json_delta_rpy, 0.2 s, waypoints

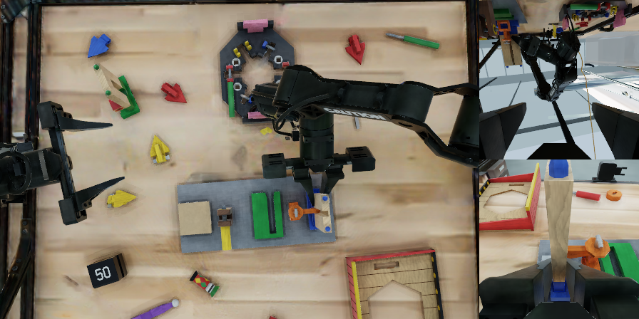R -27 -117 67, -87 -7 -49, -8 100 -1, 12. L 51 218 184, 22 -97 -8, 98 21 7, 80. Camera 3 -4 870, 5 3 -100, 0 -100 -3

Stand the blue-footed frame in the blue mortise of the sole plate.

{"right": {"position": {"x": 0.0, "y": 0.1, "z": -4.5}, "rotation": {"roll": -0.3, "pitch": 0.0, "yaw": 0.3}, "grip": 0.00}}
